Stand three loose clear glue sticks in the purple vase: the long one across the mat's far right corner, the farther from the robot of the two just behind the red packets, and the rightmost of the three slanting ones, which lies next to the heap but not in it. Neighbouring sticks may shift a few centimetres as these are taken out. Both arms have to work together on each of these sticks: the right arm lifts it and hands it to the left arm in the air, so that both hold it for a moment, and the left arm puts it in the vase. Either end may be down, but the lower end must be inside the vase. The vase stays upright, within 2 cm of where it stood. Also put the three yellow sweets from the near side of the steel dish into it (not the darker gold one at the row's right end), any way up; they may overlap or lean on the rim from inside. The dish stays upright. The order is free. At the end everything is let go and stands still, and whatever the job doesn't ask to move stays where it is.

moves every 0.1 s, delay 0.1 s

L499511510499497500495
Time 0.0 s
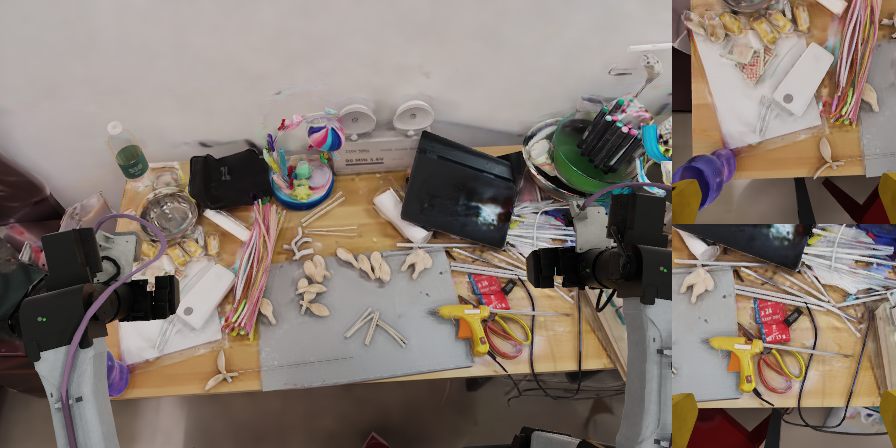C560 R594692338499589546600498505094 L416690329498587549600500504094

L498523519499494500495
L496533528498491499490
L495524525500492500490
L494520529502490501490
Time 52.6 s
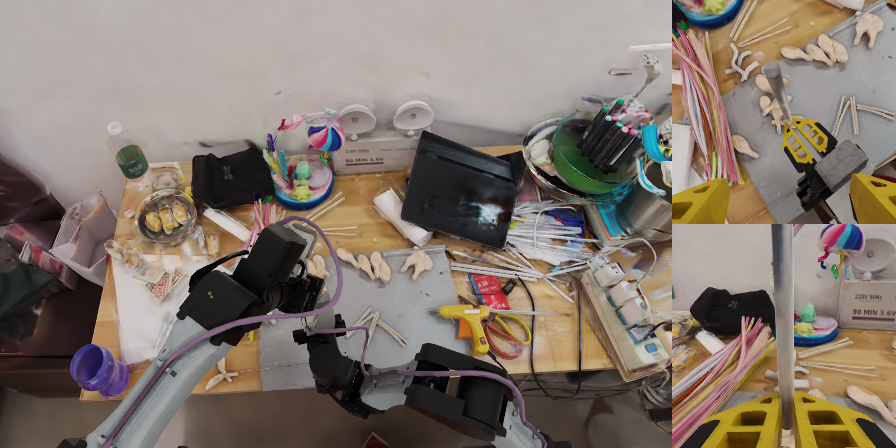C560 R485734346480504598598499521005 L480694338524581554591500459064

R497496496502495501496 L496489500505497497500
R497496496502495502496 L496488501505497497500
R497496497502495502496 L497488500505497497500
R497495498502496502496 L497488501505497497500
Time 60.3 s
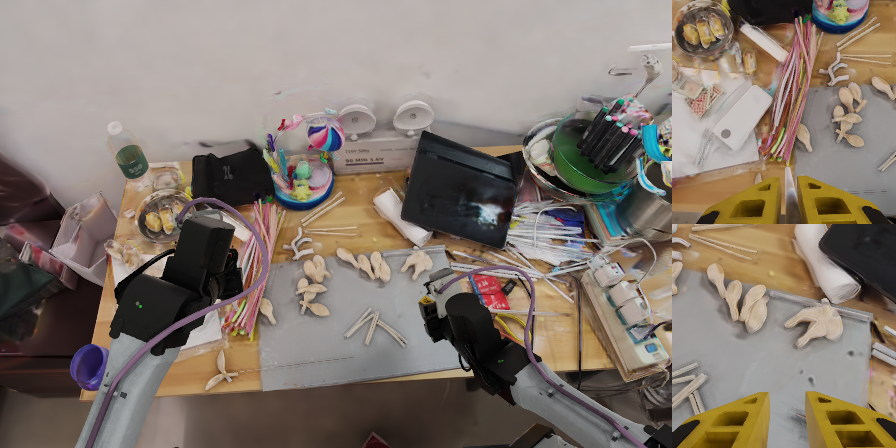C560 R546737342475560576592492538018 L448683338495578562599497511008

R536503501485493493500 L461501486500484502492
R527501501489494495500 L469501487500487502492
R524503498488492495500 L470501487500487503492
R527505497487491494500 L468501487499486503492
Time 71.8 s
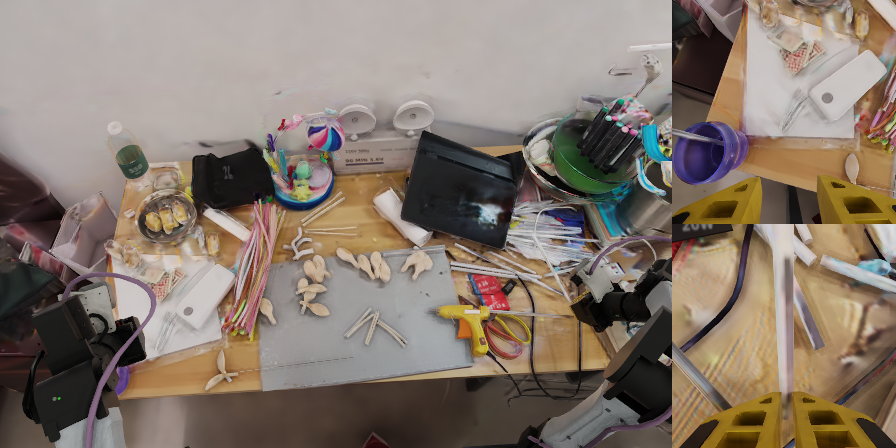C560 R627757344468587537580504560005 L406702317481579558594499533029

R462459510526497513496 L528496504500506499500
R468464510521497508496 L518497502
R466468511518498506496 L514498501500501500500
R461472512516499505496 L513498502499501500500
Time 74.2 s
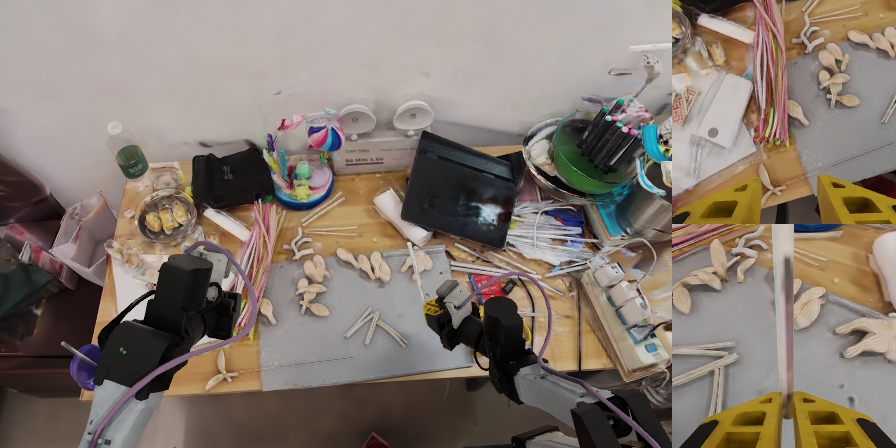C560 R543746341438544564573503569005 L451693329513578561598499480029

R459464516517508511496 L521497509500505500500
R459462517518508512496 L520497509501505500500
R458458518518507514496 L520498509501505500500
R456452520519507515496 L522498509501506500500
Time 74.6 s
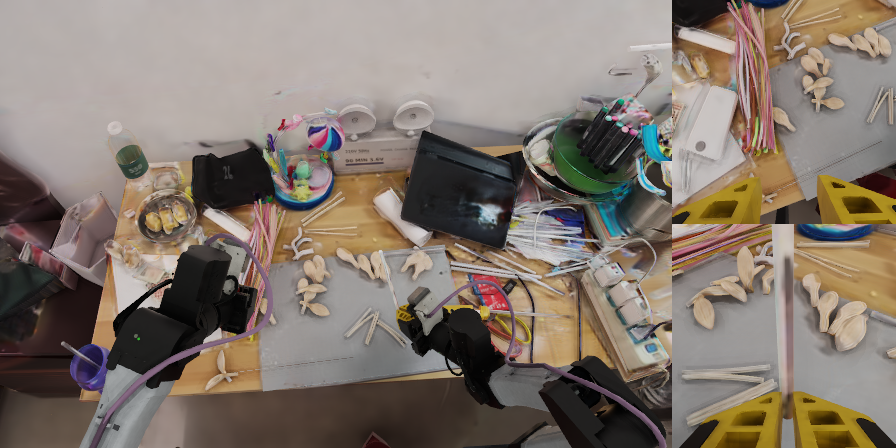C560 R529749340437541566572501569005 L457691331518579559596499473029

R455450520519507516496 L523498510501506500500
R453451518519506516496 L524498510501506500500
R453454516517506517496 L524500510501506500500
R454455514516506517496 L524500509502506500500
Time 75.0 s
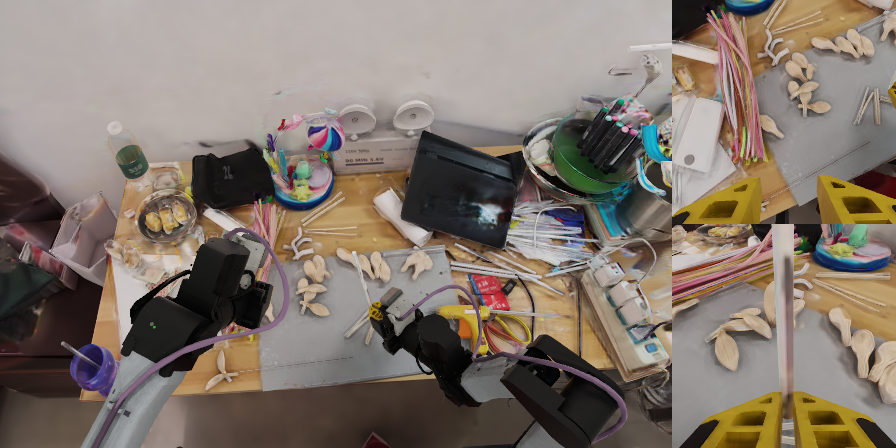C560 R514747341435532569573498569005 L464691332522579558594499466029

R454455512516505517496 L524502509502504500500
R454454511516505517496 L525502509
R457456510514505517496 L523502510
R469458509512505515496 L516502510
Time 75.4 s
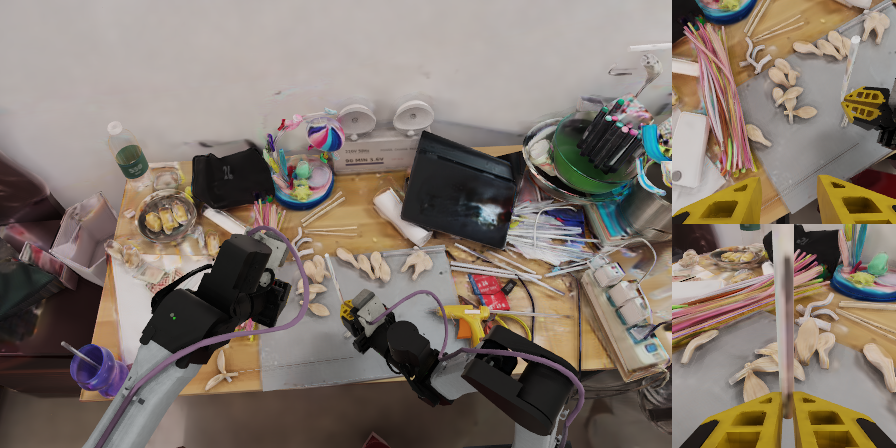C560 R502745342434524571573497568005 L471691333525579556592499460029

R475460508511505515496 L512502509501496499500
R478462508510504514496 L510502508501496499500
R477464507509503514496 L511502508502496499500
R478465505509502513496 L510503508501496499500
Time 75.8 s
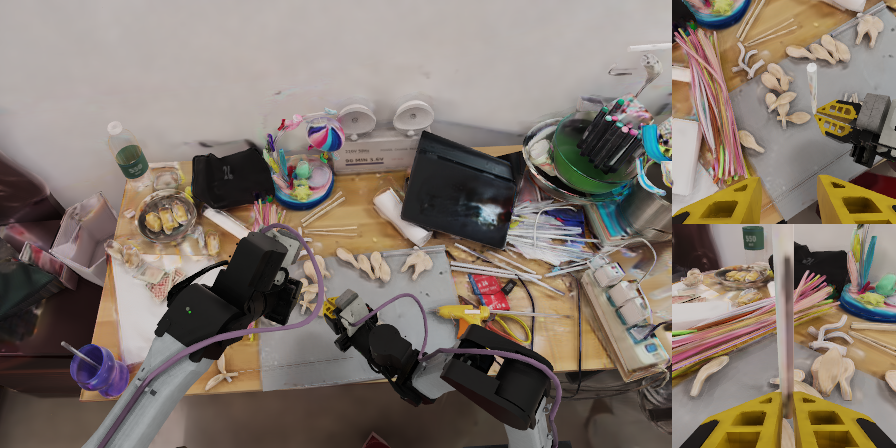C560 R492743343435517574574496567005 L476692335526579556591499459029

R481464504508502513496 L508503508501496499500
R484465503508502512496 L507503507501496499500
R485466503508502512496 L506502507501497500500
R486467503507502512496 L506502506502497500500
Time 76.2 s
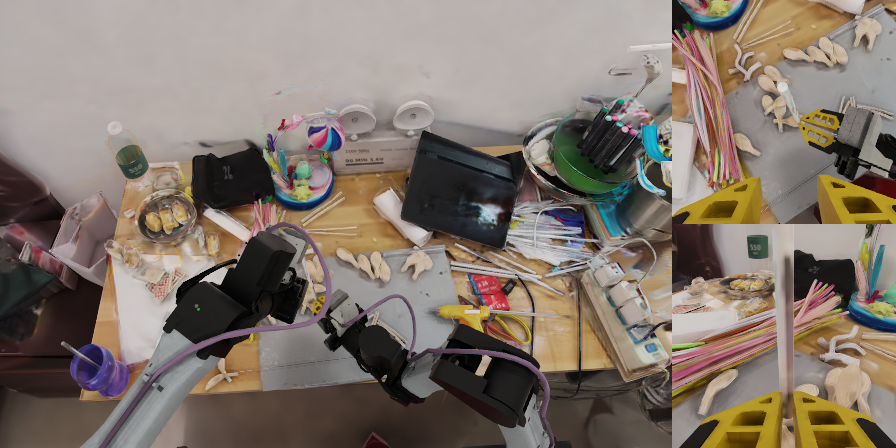C560 R487742343434513574575497567005 L478693335525579556592499460029

R486467503507502511496 L506502507501497500500
R487467502507502511496 L506503506501497500500
R489467502507502511496 L505503506501497500500
R492469502506501510496 L504503505501497500500
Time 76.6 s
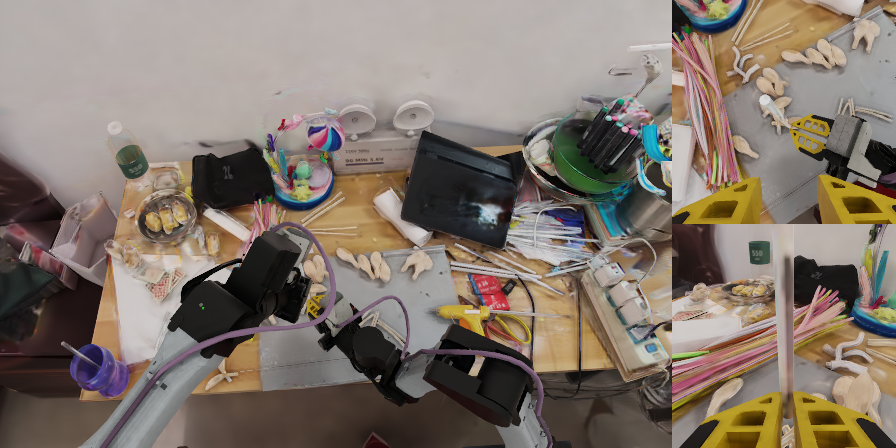C560 R484741343434511575575497566005 L479693336525579556592499460029

R494469502506501510496 L502502505501497499500
R495468502506501510496 L502502505501497499500
R495468503506501510496 L502502505501497499500
R495468503506501510496 L502502505
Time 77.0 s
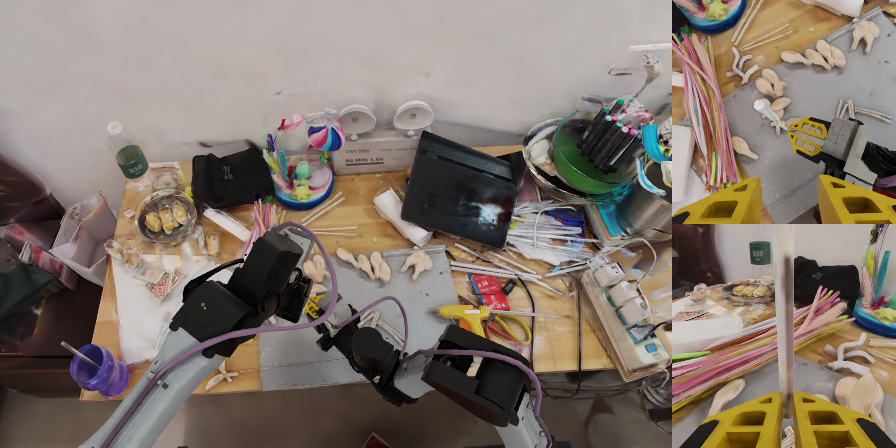C560 R484741343435511575575497566005 L480693336525578557592499460029

R495470502506501509496 L501503504
R497476501504501507496 L501504503
R499484499503501505496 L500504501
R500489500502500503496 L500504500
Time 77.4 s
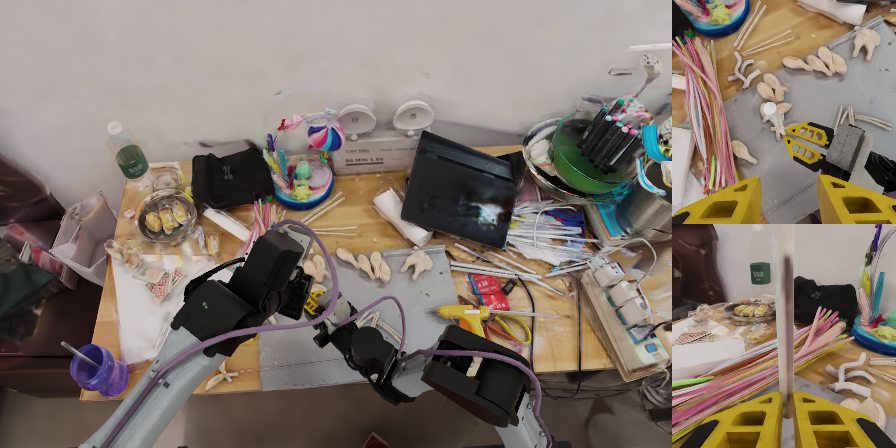C560 R483737344435504576576499565005 L480692337525577558593499462029

R500492500 L500504499
R500494500 L500504499
R500496500 L499503499
L499501500
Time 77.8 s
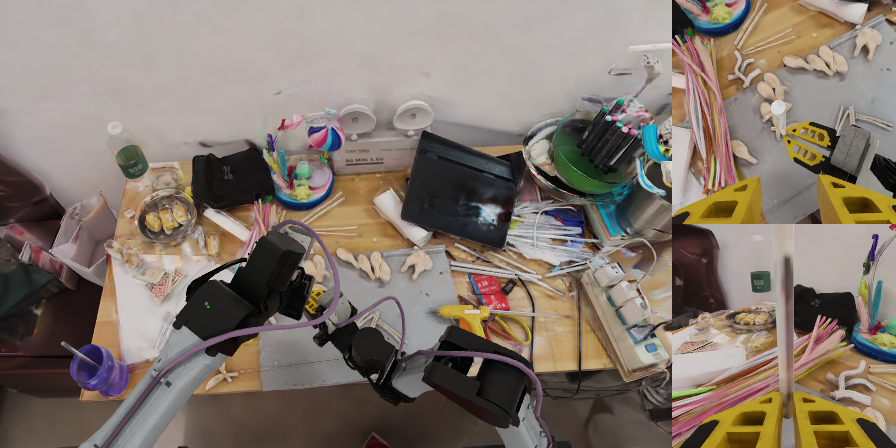C560 R483734344435501576576500565005 L480693337524578558593499463029

hold
R500502500
R500502500
R500502500
R500502500
R500502500
R500502500
R500502500
R501502500
R501502501
R501502500
R501502500 L504500508
R500502500 L506502515
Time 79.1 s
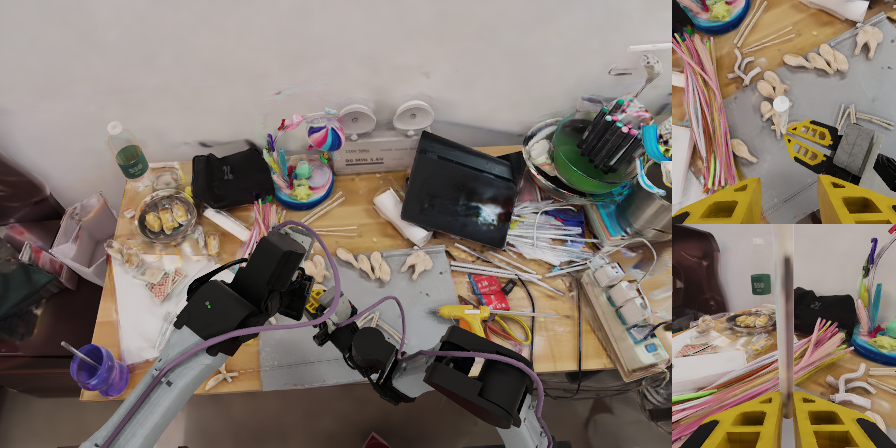C560 R483733344435501576576500565005 L480694337524578558593499463029

R501502500 L508502519501501501500
R501502500 L505500515
L505496514
L504494513503501498500
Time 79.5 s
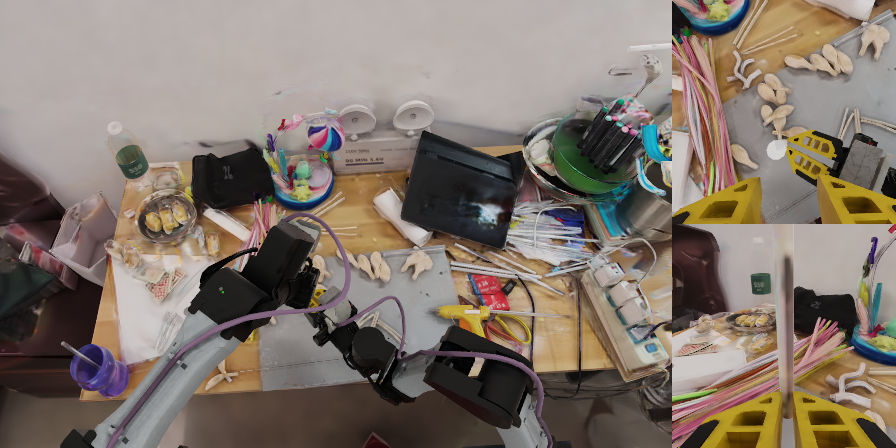C560 R483734344435501576576500565005 L482696341522579556593501462029

L504494514502500498500
L504497512
L505497511
L505498511
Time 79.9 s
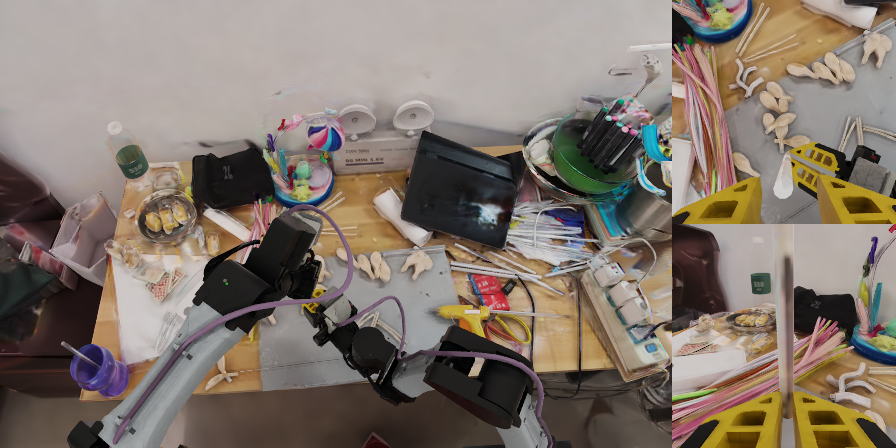C560 R483734344435501576576500565005 L483696345522579557593501463029

L504497511502501499500
L503496509
L502496506
L501495504
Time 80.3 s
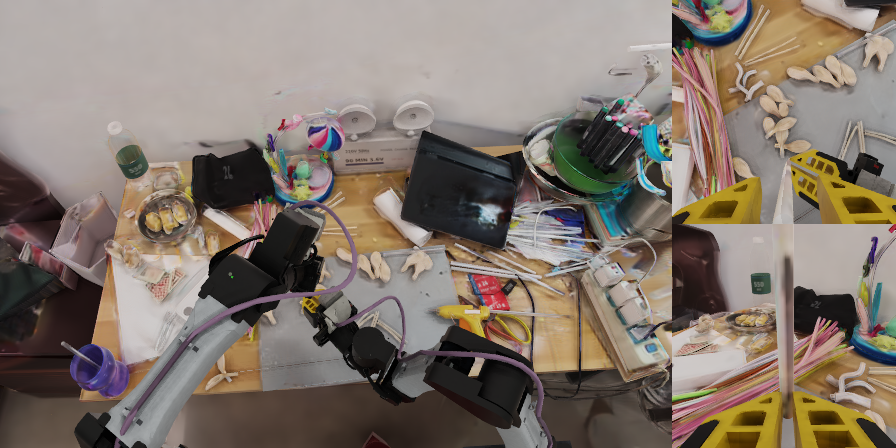C560 R483734344435501576576500565005 L484697347522579557593501463029

L501495504
L501495503
L501495503
L501496503
L501497502
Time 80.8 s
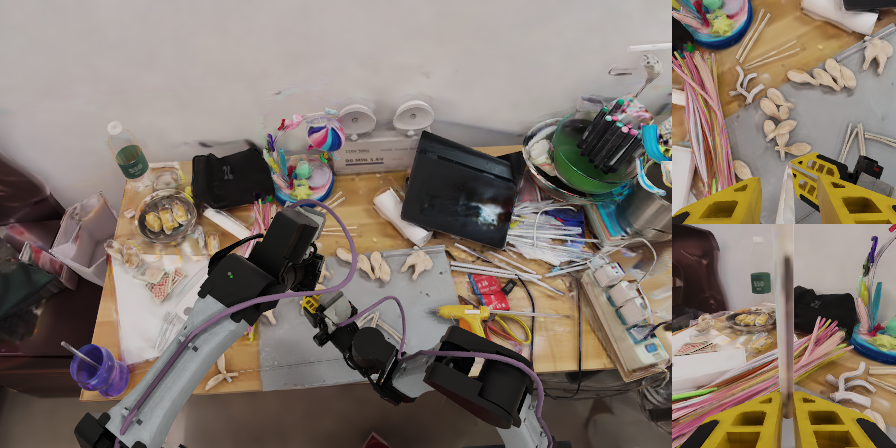C560 R483734344435501576576500565005 L484696348523578558593501462029

hold
hold
hold
L500501500500500500470
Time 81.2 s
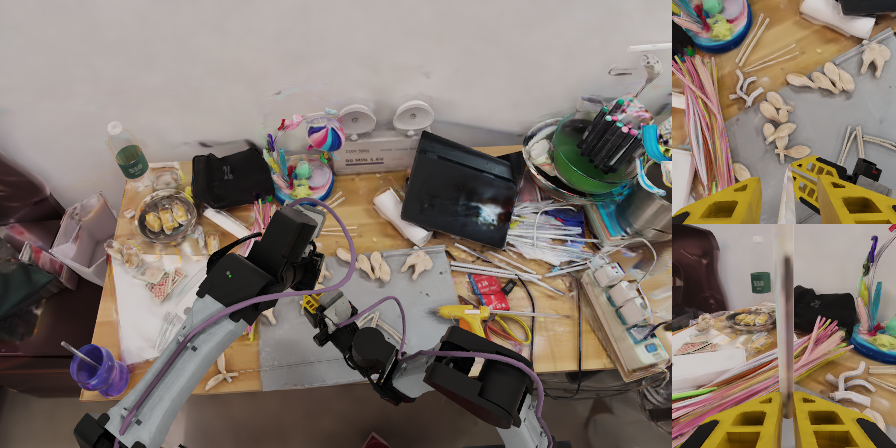C560 R483734344435501576576500565005 L484695348523578559593501462029

L500501500500500500470
L500501500500500500487
L500501500500500500495
L500501500500500500495
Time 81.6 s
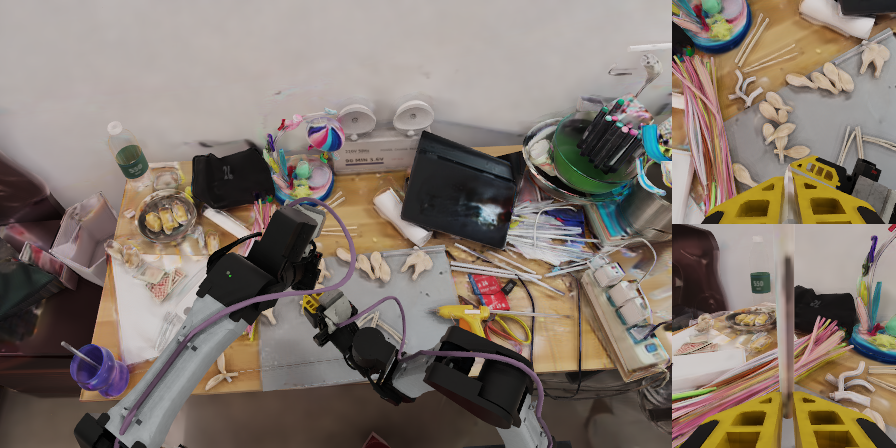C560 R483734344435501576576500565005 L484695348524578558593500462005

L500501500500500500495
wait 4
R499500500500500500514
R499500500500500500512
R500500500500500500509
L499502499
L498502498
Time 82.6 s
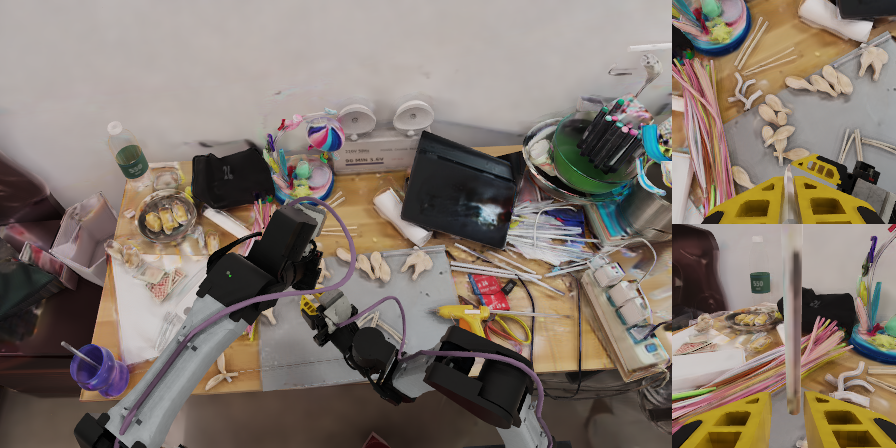C560 R483734344435501576576500565016 L484695349524577559592500462005

L498502498
R511500491499501500500 L498496498
R523500482 L498491498
R529499477499501501500 L498487498
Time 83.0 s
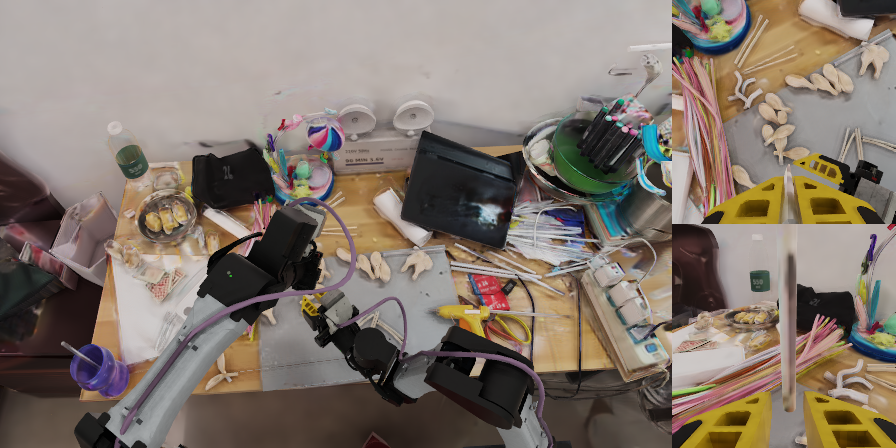C560 R485735343435503576576499565016 L484695348524577559592500462005

R525494484495507507500 L493483497500498500495
R520491494491512511500 L488483496499496501495
R519492503487517514500 L478488493498492501495
R523499509484520513500 L471490490498488501495
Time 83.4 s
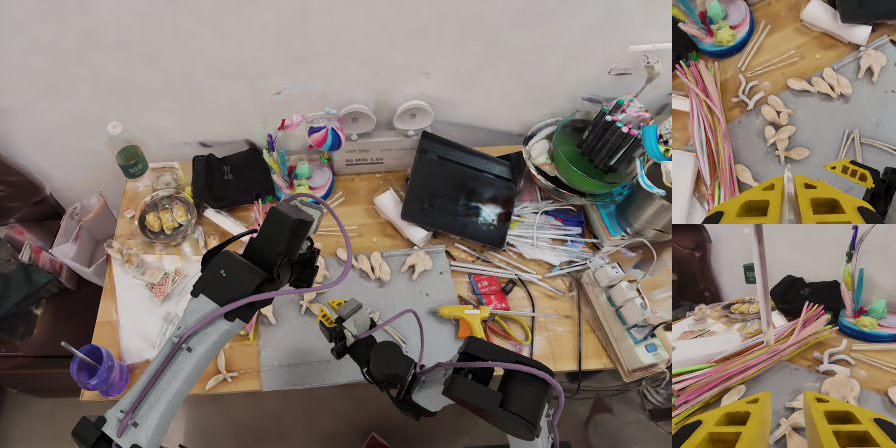C560 R492734338438505579579504561016 L483691348524577560593500463005

R526506512482522512500 L465493488499485501495
R527511513480522510500 L461490485500483500495
R527511513480522510500 L459490484500483500495
R526509514480522511500 L459492485500482500495
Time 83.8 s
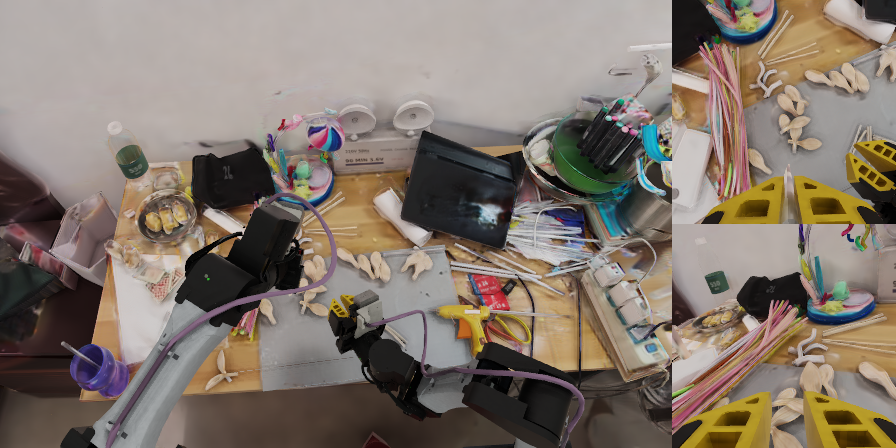C560 R499733341453513587587521544016 L475690346517578561596500473005

R526507516481522512500 L460495486499483501495
R526507516481522512500 L461496485499483501495
R528508516481523511500 L461495485499483501495
R529509516481523510500 L460495484500483501495
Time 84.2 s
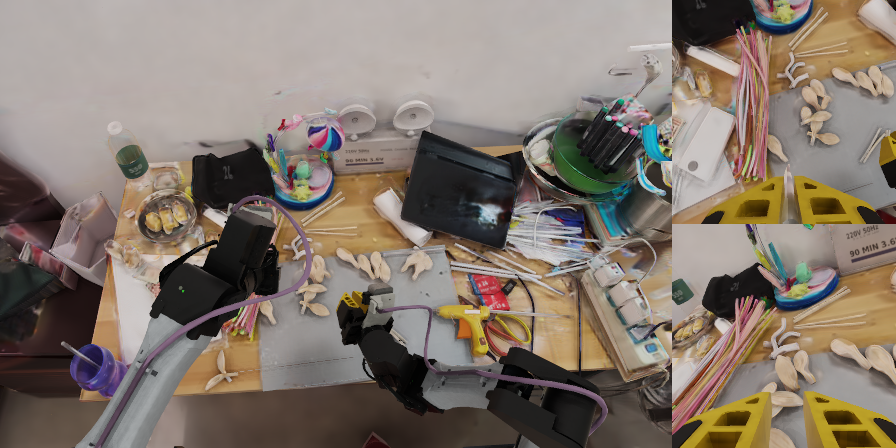C560 R505734344466525591590537523016 L464688343508578563599500488005

R529509515481523510500 L460495484500482501495
R530509514480523510500 L460495484500482501495
R530509513480524510500 L461495484499483501495
R530508512481523509500 L461496484499483501495
